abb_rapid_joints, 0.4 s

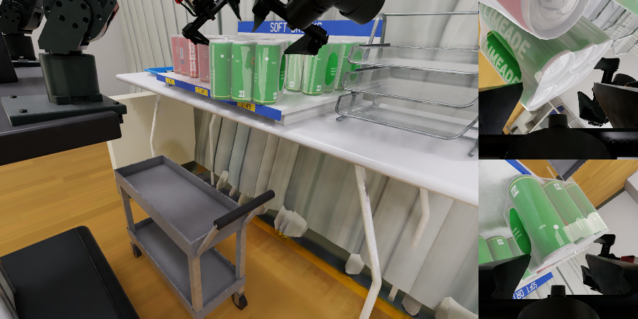R joints -23 124 93 -75 -60 -78, 394 -255 185, 17 84 -51, -75 45 48, 86. L joints -32 120 87 -16 43 96, 379 -117 197, 1 -83 -56, 62 -43 65, 86. Camera -86 -667 205, 61 65 -45, 73 -68 2
T_ROB_R: MoveAbsJ [-22.6,123.7,92.8,-74.7,-60.3,-77.9], vmax, fine, tool0;
T_ROB_R: g_MoveTo 85.6;
T_ROB_L: MoveAbsJ [-31.6,120.1,87.1,-16.2,42.5,95.8], vmax, fine, tool0;
T_ROB_L: g_MoveTo 85.6;

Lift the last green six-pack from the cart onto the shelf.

T_ROB_R: MoveAbsJ [-23.9,116.8,80.7,-63.0,-66.8,-65.7], vmax, fine, tool0;
T_ROB_L: MoveAbsJ [-34.6,119.7,89.5,-9.3,39.2,113.0], vmax, fine, tool0;
T_ROB_L: g_MoveTo 85.4;
